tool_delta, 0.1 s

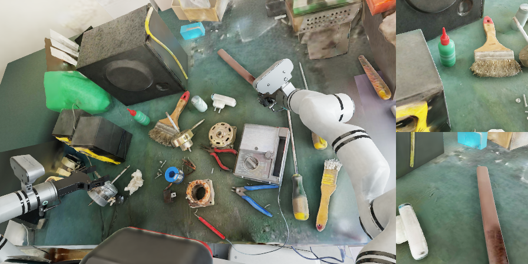R -82 715 426, -42 67 61, 82 -1 57, 37. L -595 584 188, 29 82 49, 86 0 -51, 64. Camera 731, -37 84 39, 91 40 0

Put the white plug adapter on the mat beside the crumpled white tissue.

R508500489500500500517
